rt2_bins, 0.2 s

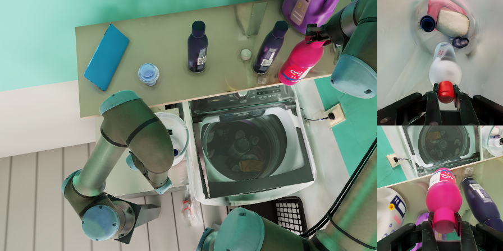R 656 -219 202, 41 8 -91, -20 98 -1, 38. L 457 253 -496, 38 18 -91, -44 90 0, 27. Camera 154 -5 757, 29 9 -95, 28 -96 -1

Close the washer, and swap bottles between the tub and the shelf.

0 128 128 138 128 128 128 254 128 128 140 128 128 128 255
